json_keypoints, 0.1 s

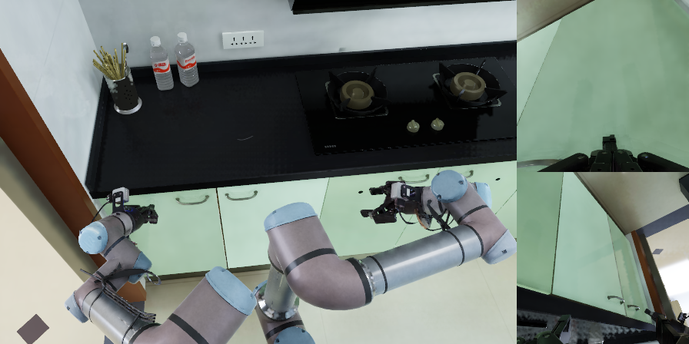R 351 -435 51, 40 73 -55, -83 55 13, 88. L 489 220 -87, 68 -32 -66, 42 91 0, 0. Camera -262 -51 1083, 59 -7 -80, -11 -99 0
{"right": {"points": [303.2, -522.3, 117.8, 395.4, -463.9, 44.5, 306.3, -405.2, 58.1]}, "left": {"points": [407.4, 258.1, -8.5, 493.5, 228.8, -87.5, 485.0, 210.7, -87.5]}}

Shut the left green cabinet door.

{"right": {"points": [303.2, -522.3, 117.8, 395.4, -463.9, 44.5, 306.4, -405.2, 58.0]}, "left": {"points": [388.6, 266.1, 3.2, 483.5, 255.0, -75.3, 457.9, 200.3, -75.4]}}
